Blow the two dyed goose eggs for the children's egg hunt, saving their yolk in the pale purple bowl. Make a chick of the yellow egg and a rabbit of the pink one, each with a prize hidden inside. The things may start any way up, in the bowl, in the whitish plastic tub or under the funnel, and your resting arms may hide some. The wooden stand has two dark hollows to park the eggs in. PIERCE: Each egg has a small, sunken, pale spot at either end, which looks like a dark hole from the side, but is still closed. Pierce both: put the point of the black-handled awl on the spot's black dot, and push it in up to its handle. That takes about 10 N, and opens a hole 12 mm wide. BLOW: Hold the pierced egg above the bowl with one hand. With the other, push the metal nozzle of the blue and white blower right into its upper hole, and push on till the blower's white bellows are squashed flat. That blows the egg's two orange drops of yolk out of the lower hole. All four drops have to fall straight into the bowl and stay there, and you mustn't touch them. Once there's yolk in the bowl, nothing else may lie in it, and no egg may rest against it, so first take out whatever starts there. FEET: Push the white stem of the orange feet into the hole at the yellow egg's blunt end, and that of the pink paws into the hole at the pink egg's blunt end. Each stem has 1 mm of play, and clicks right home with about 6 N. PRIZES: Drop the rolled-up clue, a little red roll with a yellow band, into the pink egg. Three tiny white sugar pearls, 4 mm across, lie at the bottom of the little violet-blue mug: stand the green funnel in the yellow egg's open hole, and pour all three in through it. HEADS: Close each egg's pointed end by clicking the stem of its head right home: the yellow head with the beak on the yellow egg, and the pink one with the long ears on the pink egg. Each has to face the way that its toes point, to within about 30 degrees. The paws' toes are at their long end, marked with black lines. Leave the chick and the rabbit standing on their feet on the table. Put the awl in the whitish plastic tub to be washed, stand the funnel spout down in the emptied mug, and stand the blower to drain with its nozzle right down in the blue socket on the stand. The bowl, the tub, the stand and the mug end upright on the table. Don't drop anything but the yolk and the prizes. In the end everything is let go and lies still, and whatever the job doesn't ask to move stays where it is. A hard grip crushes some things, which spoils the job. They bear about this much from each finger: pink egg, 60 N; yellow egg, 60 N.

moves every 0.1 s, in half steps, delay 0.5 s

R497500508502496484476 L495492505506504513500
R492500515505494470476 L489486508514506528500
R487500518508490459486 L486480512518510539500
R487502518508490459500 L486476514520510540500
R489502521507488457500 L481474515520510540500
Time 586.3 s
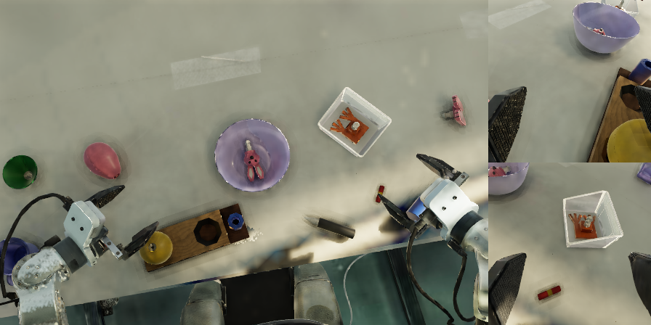C578 R560681286444547568568479570081e582663209 L456684274568539562571485431082e437669202

R489502521505488456500 L481476515518512541500
R489502521504486458500 L481478515518514541500
R491502519502486458500 L484482514516514541500
R491502521502486458500 L484490512514514541500
R493502521502486458500 L482494513514514541500
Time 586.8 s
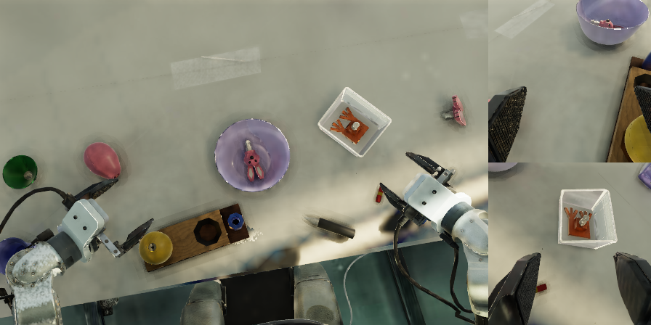C578 R558682290453558567554459573058e585659213 L454681276562548562567509426082e435666204

R493504519500486460500 L481496515514516541500
R493504519498484459500 L479500515512516540500
R493504519496482461500 L480502513510518540500
R495506517496482461500 L480502513508518540500
R500510516494484461500 L480500513508520540500
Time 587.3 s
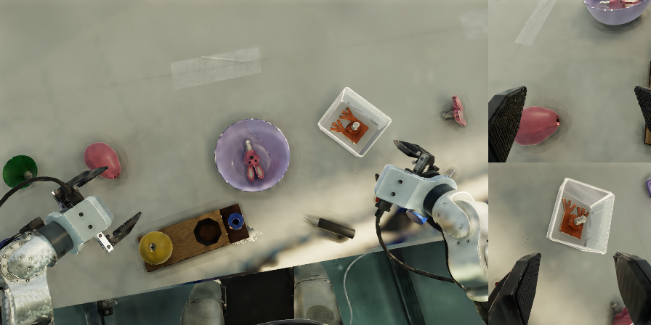C578 R555682294466570563529444578058e588651223 L450677279553558562551536422082e432661206

R502510516492484460500 L478502513508520540500
R503510519490482460500 L478502513506522539500
R505512517490482458500 L478502513506522539500
R504512517488480458500 L478502513504522539500
R501508518488478460500 L478502513504522539500
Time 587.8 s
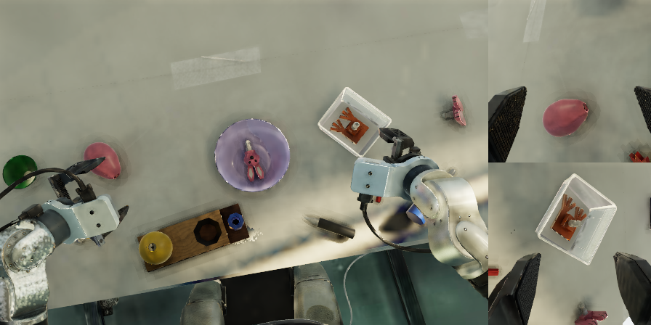C578 R552681298478578558499440580058e587644235 L447677282544567560526554420082e430658210

R503506521488478462500 L478504513502524539500
R503506523488478462500 L478506511500524538500
R500508524487476464500 L476514511499524536500
R500510524487476464500 L476520511499524536500
R500516524487476466500 L476528511499526536500
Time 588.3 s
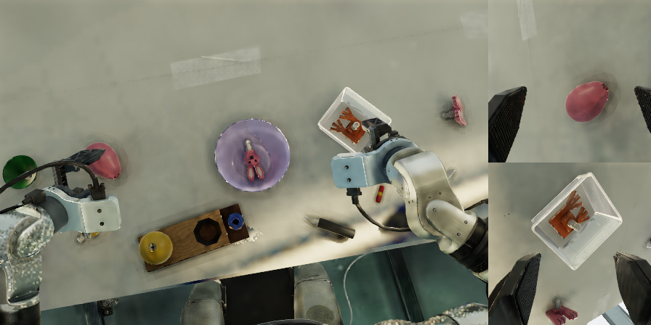C578 R549683302491587548468451581058e583642245 L444677285534575556495561421082e429654215

R498520524487474468500 L478534511497528536500
R498518524486476470500 L480532511497526532500
R501514522488480474500e469486532 L482530509496522528500
R501508522491484478500e474482526 L485524508497518522500
R502504514496492489500 L489512506498510514500
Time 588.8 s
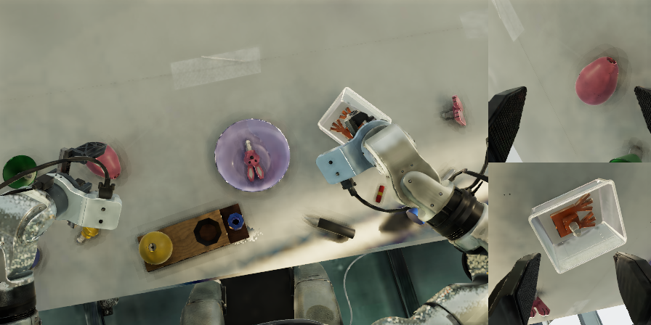C578 R547686305505593537442473576058e577644254 L440680287523583551463556426082e429652221

R498506510495492493500 L489508506498508510500
R496500514495492493500 L493508507500510510500
R493498517495490491500 L493510509500512512500
R493498517496488489500 L491510509500512514500
R496498516496490489500e477482517 L491508509500510512500
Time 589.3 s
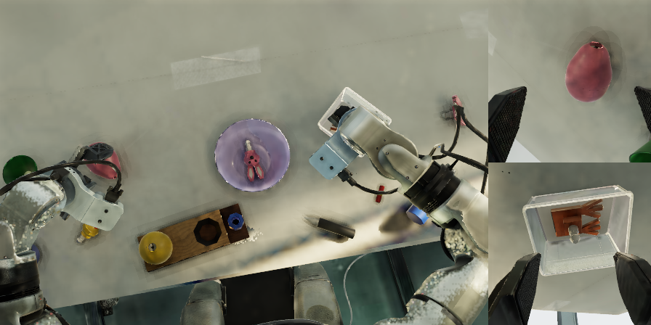C578 R547691308517594530427492567058e571643260 L437687289514588545441544432082e431652227

R498494514499494494500e484480514 L493504507499506508500
R500492510 L497500506
R497494506 L499496506
R497486510 L499494504
R496484512 L499494504
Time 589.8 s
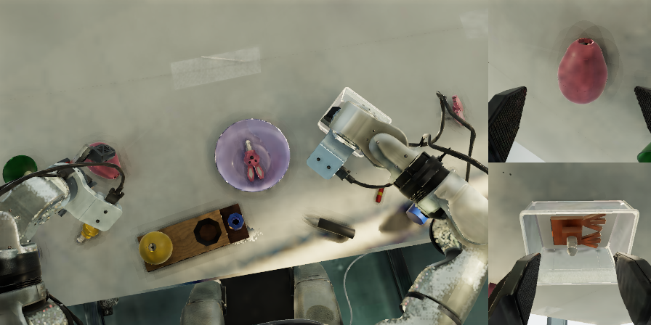C578 R546693310522594526421501561058e567643263 L435690290510590543432538437082e432652229

R496484512 L501492506
R496484512 L501492506
R496484512 L501494504
R496484512 L501492506
R496484512 L501492506
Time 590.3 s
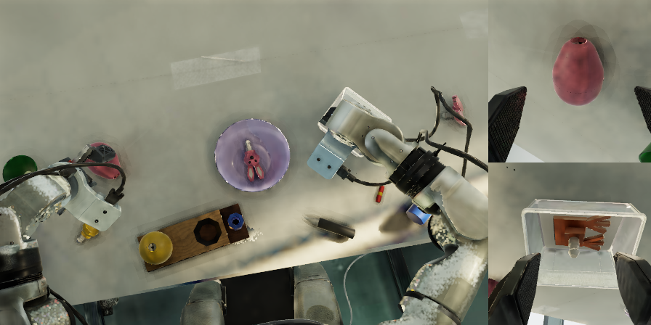C578 R546694309523594524420504560058e566642264 L435690290509590542430536438082e432651230

R497490508 L501492506
R499494506 L499492506
R499496504 L501492506
R499496504 L501492506
R498496502 L501492506
R498496502 L501492506
R498496502 L501492506
R498496502 L501492506
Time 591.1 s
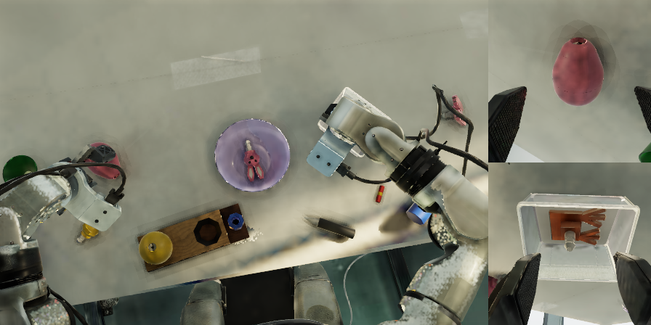C578 R546693311522594526421502561058e566641264 L435691290509591541430536438082e432651230

L501492506
L501494504
L500496502
hold
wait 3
L496512512500498498486
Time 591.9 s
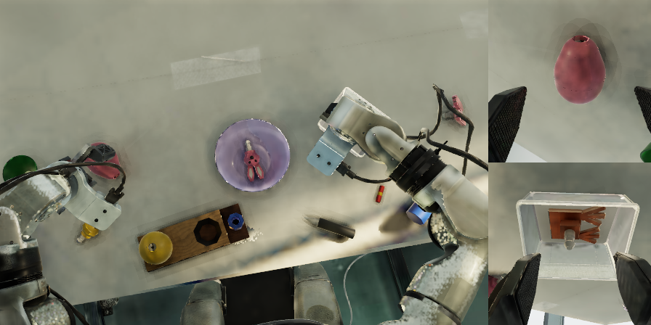C578 R546693311522594526421502561058e566641264 L435690290509590542430536438082e432651231

L493530521500496498486
R508518501500502502478 L489542521498496502492
R514534502499504504478 L488542512495496503500
R516534502500506502488 L493528507
R514534502 L495526505
R512532504 L499524506
R514530504 L501522508
R510522502 L499516504
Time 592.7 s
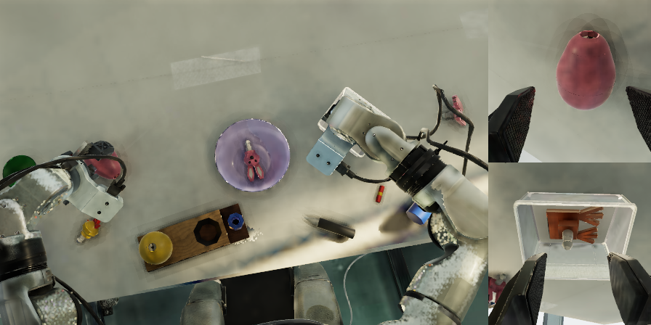C578 R546694311520594526421500562037e566642264 L435695294510590543433538437069e434652234

R510520502 L500514502
R508522501 L499514504
R510524502 L501516506
R510524502 L499518504
R510522502 L500518502
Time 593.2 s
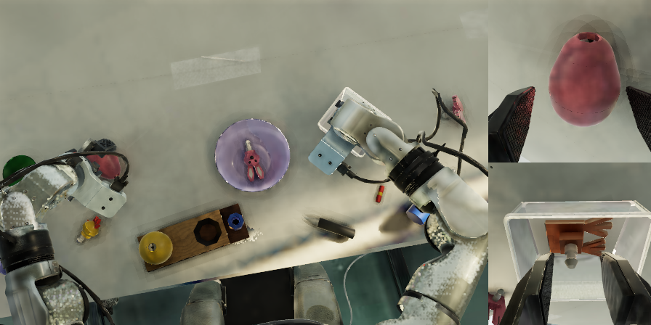C578 R547700312520595526422499563036e565644264 L434699296510590543433538436069e436653236

R508518499 L500512502
R509512497 L500506500
R507510495498500498465 L500504498497502504460
R507508495498500498465 L500504498497502504460
R507508495498500498479 L500504498497502504460
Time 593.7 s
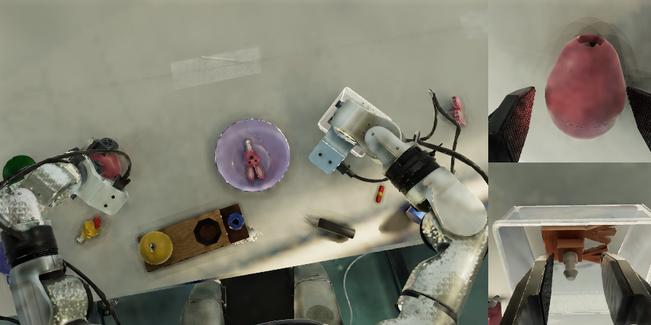C578 R548703313520595526422499563036e564645264 L434701297510590543433538436069e437653238

R507508495498500498482 L500504498498502502460
R507508495498500498482 L500504498498502502460
R507508495498500498482 L500504498498502502460
R507508495 L500504498
R507508495 L500504498
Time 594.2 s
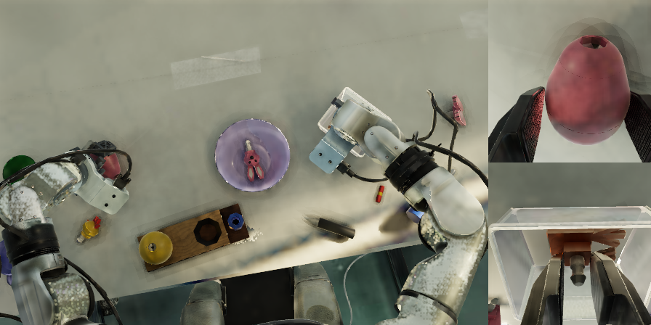C578 R548703313520595526423499563019e564646264 L434702297510590543433538436054e437653238

R507508497 L500504498
R507506497 L500504498
R505506497 L500504498
R505506495 L500504498
R505506495 L500504498
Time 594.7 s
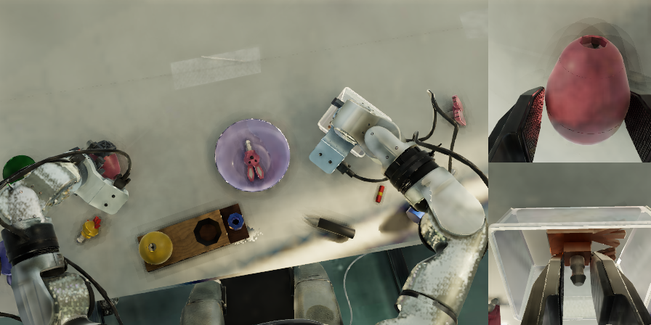C578 R548703314520594526422499563019e564646264 L434702297510590543433538436054e437653239

R505506497 L500504498
R505506497 L502504498
R505506497 L502504498
R505506495
R505506495 L502504498
R503506496
R505506497
R505506497
R503506496
R503506494
R503506494
R501482496 L501480496500502500490
R501456496 L501456496502504498490
R487436494498496502490 L505440493511512494490
R470426495499492504490 L505430495520516489490
R451432489499486504490 L509436491524522486490
R438438482499482504490 L511442492527524484490
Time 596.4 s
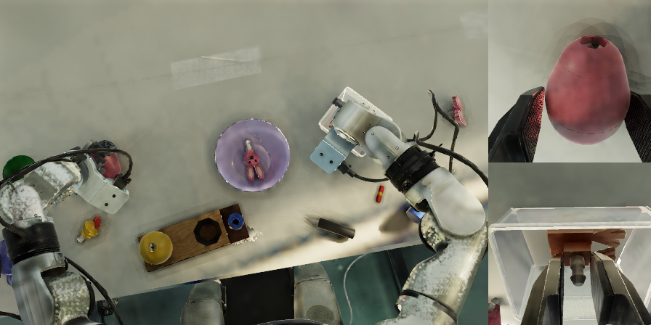C578 R549703313520594526422499563019e565645264 L434702297508590542432536436054e437652238

R440450483499482504490 L509452491524522486490
R438454480499482504490 L505456491524520489490
R431454477499478504490 L503458490524520489490
R421452476499476504490e476462512 L502456490524520489490
R419456473499476504490e472460514 L502454488524520489490
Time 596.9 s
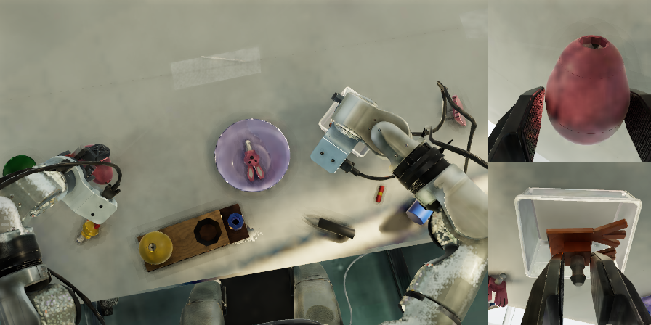C578 R544691311520595525418502558019e565640264 L435692293519586548427545448054e433650234

R422468470496476501490 L500456486524520491490
R424478466494474501490 L502456486526520492490
R424478470498474502490 L502456488526520492490
R422480470500474502490 L500456486526518492490
R418482469499472504490e454470509 L498454488526518490490e492472474
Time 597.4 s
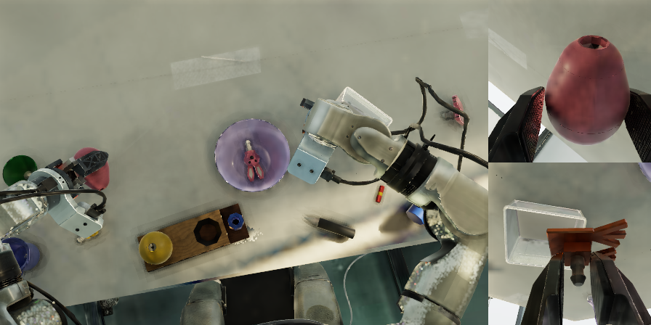C578 R530680307515595529410501544019e561636266 L436685291534575556425558468054e431647229

R417484471499472504490e450464509 L498454488528518490490e492472474
R420494470500472502490 L500458488526518492490
R422502468498474500490 L502460486526520492490
R450496482500484502490 L499468492519512495490
R448492484502484502490 L494480497510504500490
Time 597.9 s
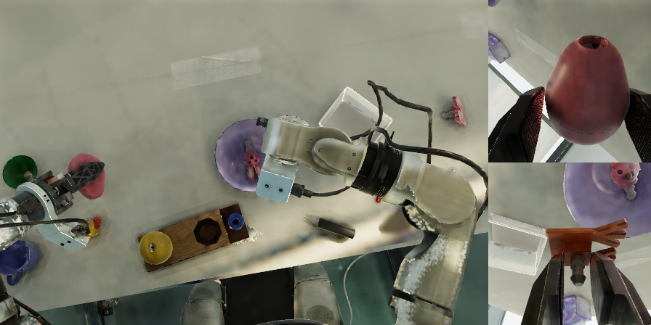C578 R513678300509596528403502525019e553632269 L437678286549563561427567489054e429644224

R436490480502480502490e450474494 L496486501
R421490474502474502490e436470492 L493484503
R452494485500484500490 L493484503
R452500483500484500490 L493484503
R438494480502480502490 L493484503
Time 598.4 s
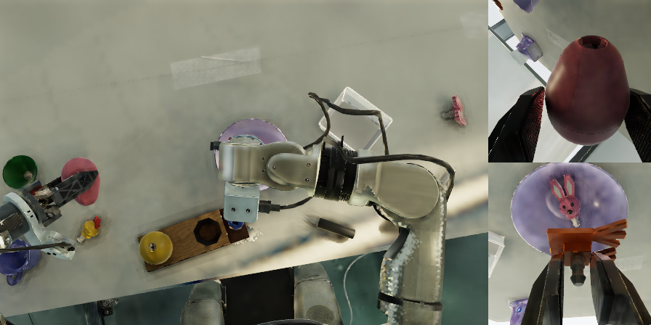C578 R499678294504596528400502507019e542628270 L438673284559552562430572506054e428641221

R421492474502474502490 L493484503
R422496478504474503490 L493486503
R420502478504472503490 L496488501
R441502487506480503490 L496490501
R468524499506486503490 L496490501
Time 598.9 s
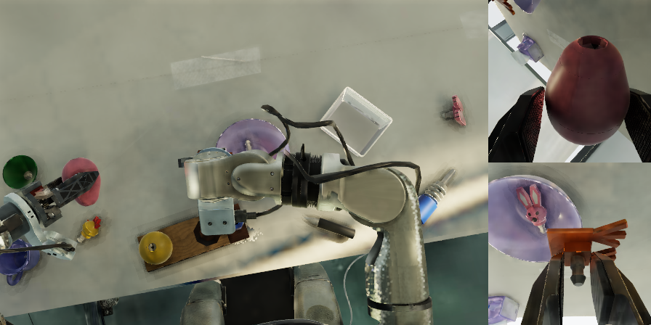C578 R485678288499596529401502488019e532626269 L438673284559552562430571506054e428641221

R487548506504488503490e488518496 L495488503
R503568507504492501490 L495488503
R514566512 L495490503
R517556511 L496494501
R512542512 L496494501
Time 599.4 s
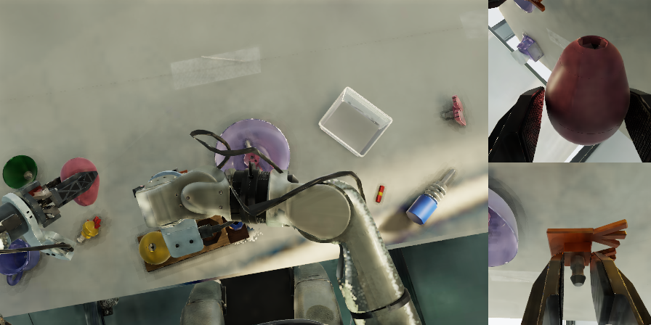C578 R471681282492596529404501470019e520629266 L438672284558552562430571506054e428641221

R509534509 L496494501
R507526509 L496494501
R501522506 L496492501
R499518504 L496492501
R497516504 L496494501
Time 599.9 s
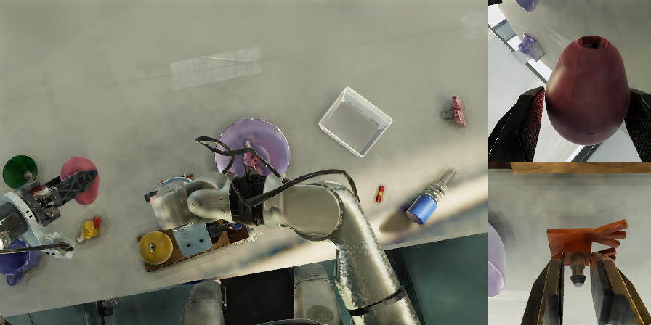C578 R473695283491595528406501467019e520635266 L438672284559552562430571507054e428641221

R499508506 L496492501
R497508504 L496492501
R497510504 L496492501
R497514504 L496492501
R497510504 L496492501
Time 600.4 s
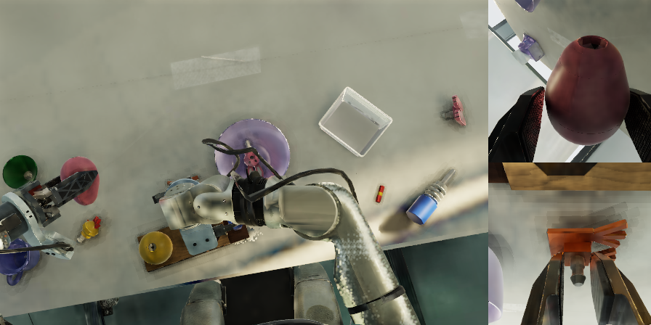C578 R474701283491595529406501467019e521638266 L438672284558552562430571507054e428641221

R497502506 L496492501
R500500502 L496490501
L496492501
L498494502
L500494502
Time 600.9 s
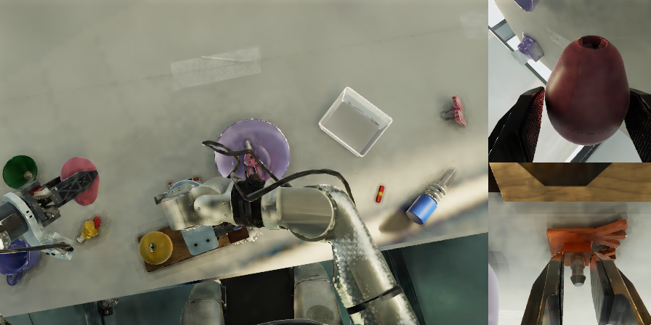C578 R474704284491595529406501467019e520640266 L438672284558552562430571506054e428641221

L498496502
L500496502
L498496502
L500496502
L498496502
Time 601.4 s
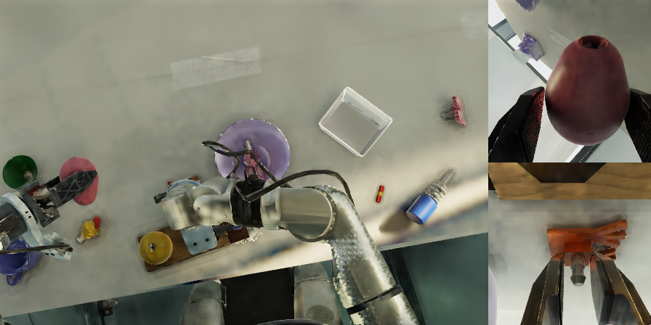C578 R473704284490595530406501467019e520640266 L437672284558551563430571507054e428640220

L500496502
L500496502
L500496502
L500496502
L498496502
L500494502
L500494502
L500496502
L500496502
L500496502
L500496502
L498494502
L500494502
L500496502
L500496502
L500496502
R500500502500498500520 L500496500
R500500500500498500520 L500496500
R500500502500500500515 L500496502
R501498504 L500494502
R501498506 L500494502
R501498504 L500494502
R501498504 L500494502
R501498506 L500494502
R501498506 L500494502
R502474498 L500494502
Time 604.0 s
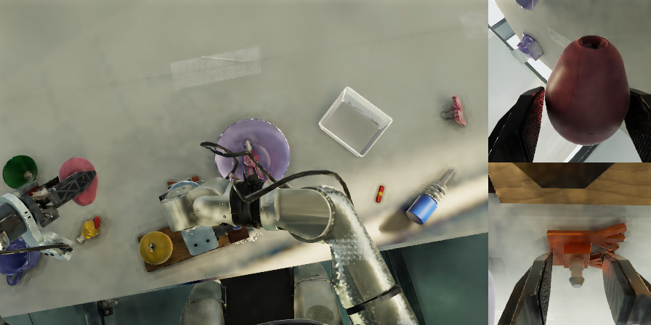C578 R473704283491595529406501466037e520639266 L437672284558552563430571506054e428641220

R505450493 L500494502
R506428487 L500494502
R506424485 L500494502
R515420492494504501527 L500494502
R526418502491504503527 L500496502
R544436515488504500515 L500496502
R558456521488502500500
R550474518488502500500
R552490520492502501500
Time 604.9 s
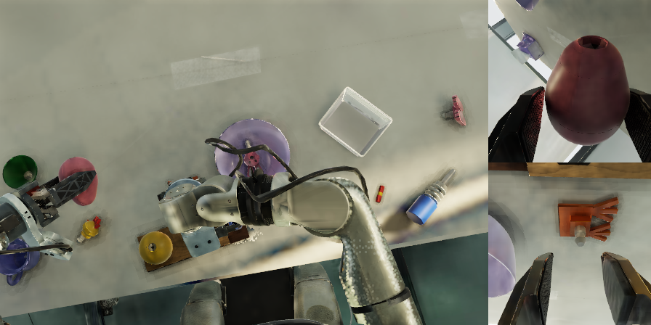C578 R476690283491595531406502466049e525632268 L437671284558552563430571507054e428640220

R556502521492502499500
R561508525492504499500
R542508517
R532514513e526516504
R528518512500504500500e522520503
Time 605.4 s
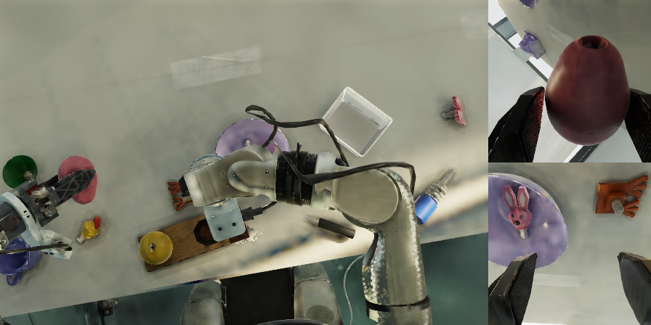C578 R487681288493597524405501469064e535626270 L437671284558551563430571507054e428640220

R526518512
R519510511
R515510510500502500500
R513510508
R515510508
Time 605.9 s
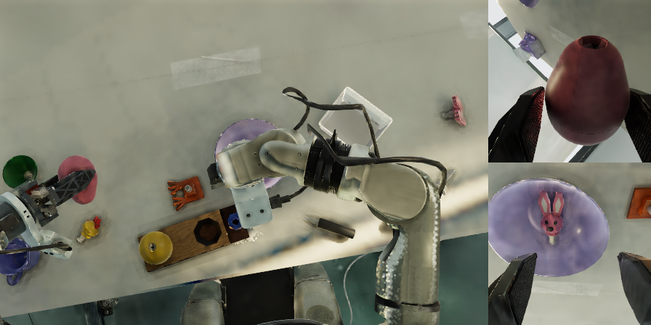C578 R498685291495598520404501471064e541627270 L437671284558551563430571507054e428640220

R515508508
R515508508
R511508506
R507504505
R505500505
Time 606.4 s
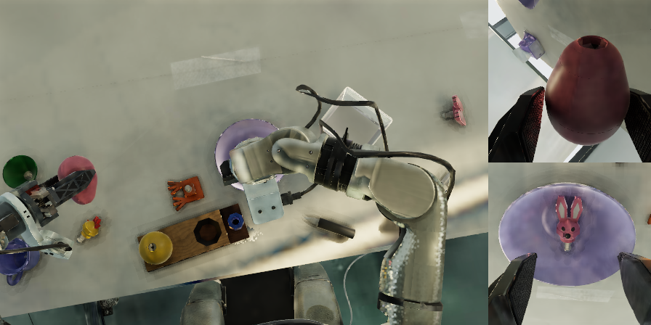C578 R501687293497598520404503471064e544629271 L437671284558551563430571507054e428640220

R504500503
R503498505
R502498502
R502498502
hold
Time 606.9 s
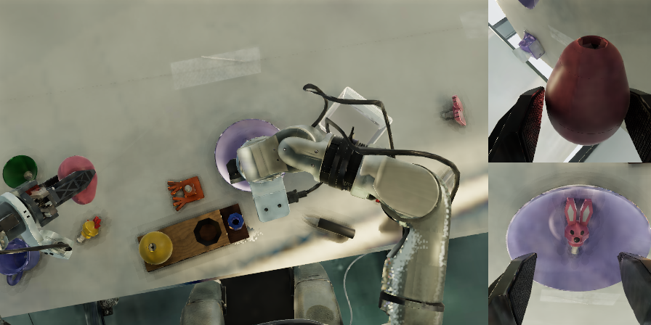C578 R503689293497598520404503471064e546630271 L437671284558551563430571507054e428640220

hold
hold
hold
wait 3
R495520507502504502478
R490538513503508505478
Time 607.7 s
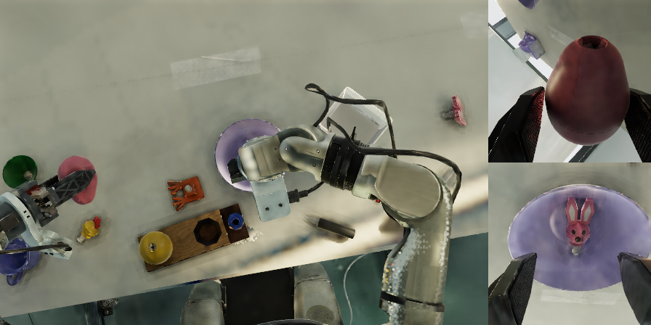C578 R503689294497598520404502472064e546631271 L437671284558551563430571507054e428640220

R489546517505508505488
R493540517506504503500
R498526512
R500522510
R501522508
R501524508
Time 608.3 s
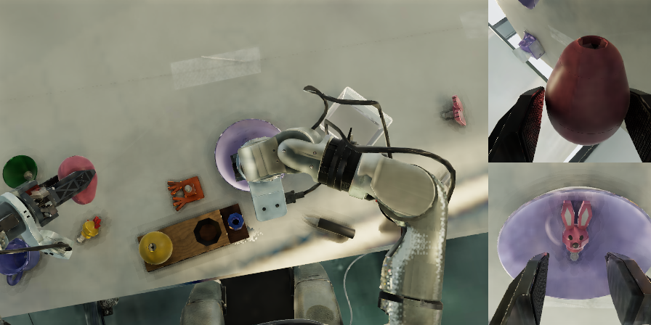C578 R502694295495598521403500475043e545633271 L437671284558551563430571507054e428640220

R501516506
R501514504
R501514504
R501518504
R501518504
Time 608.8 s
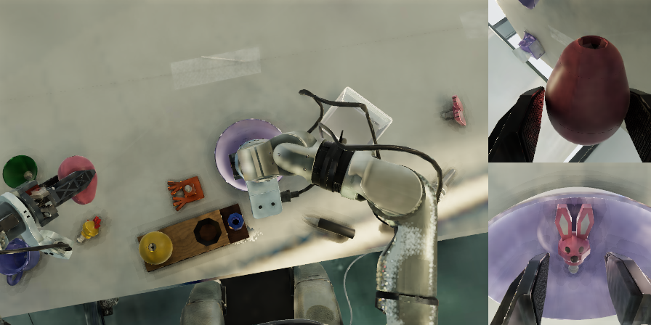C578 R501699296494597522403499476043e544637271 L437671284558551563430571507054e428640220

R501516504
R501510504
R502504502
R502502500500500498460
R502502498500500498460
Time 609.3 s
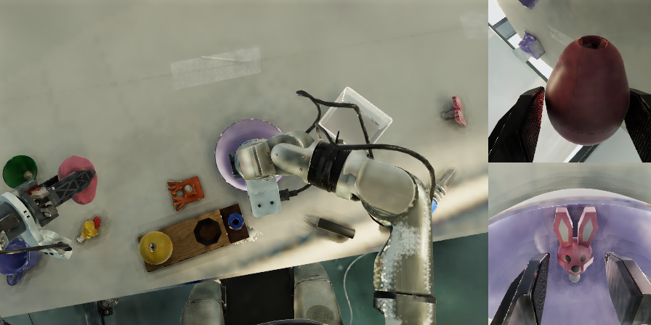C578 R501702297494597522403499476043e543638271 L437671284558551563430571507054e428640220

R500502498500500498473
R500502498500498498474
R500502500500498498474
R500502498500498498474
hold
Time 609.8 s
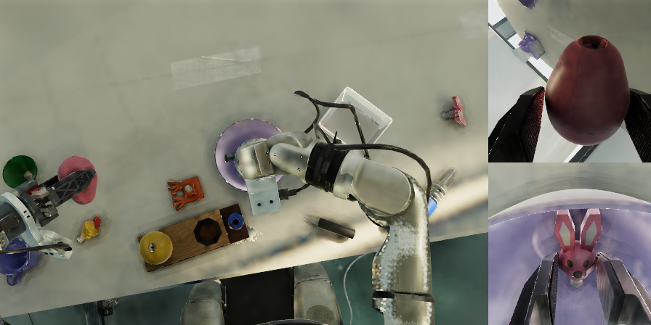C578 R501703298494597522403499476028e542639271 L437671284558551563430571507054e428640220

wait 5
R502478500
R502456500
R505434497
R503426494
R518420491
R530416488
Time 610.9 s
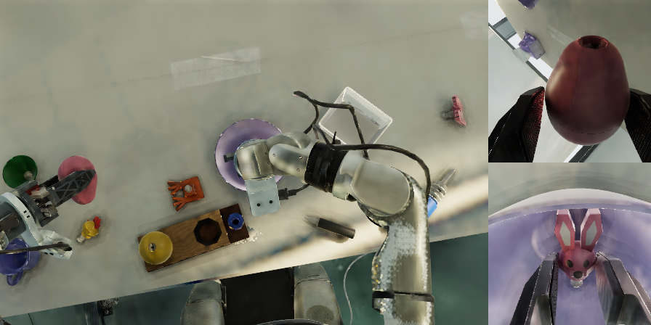C578 R501703298495597523403500476028e543638271 L437671284558551563430571507054e428640220

R551420484495500503490
R560426477495500503490
R569452474493500503490
R569476474494500501490e565498471
R552492480494500501490e548506479
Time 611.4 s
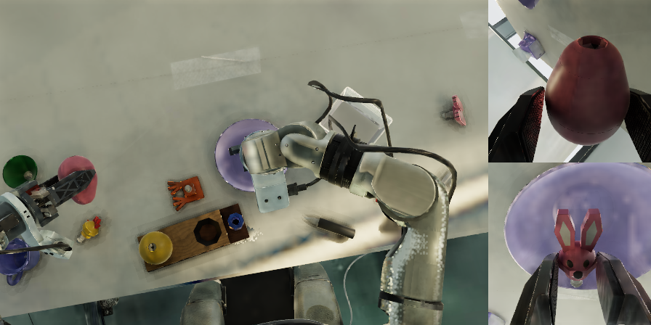C578 R506687298496597524403502477028e548630270 L437671284558551563430571507054e428640220

R545512485496500501490
R547530487496502501490
R544534491
R538544492498502500490
R535558493498502500490
